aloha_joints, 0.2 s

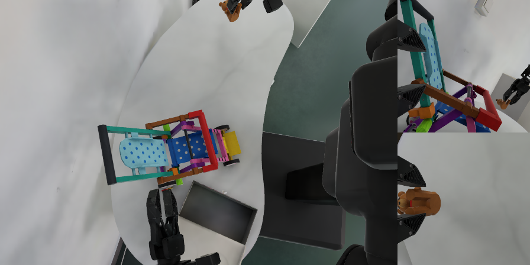R joints -106 -103 117 -104 29 -31 61, 339 -517 150, 19 -9 -98, 75 65 8, 42. L joints 66 126 18 -89 -6 -49 49, 427 170 261, 37 -92 -8, -45 -10 -89, 52. Camera 329 160 963, 5 -23 -97, -98 -21 0
[1.149, 2.197, 0.309, -1.557, -0.097, -0.860, 0.853, 0.48, -1.847, -1.800, 2.043, -1.819, 0.500, -0.543, 1.062, 0.39]

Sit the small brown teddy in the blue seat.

[0.859, 2.128, 0.219, -1.667, -0.087, -0.884, 0.689, 0.48, -1.854, -1.878, 1.896, -1.907, 0.436, -0.665, 1.100, 0.00]
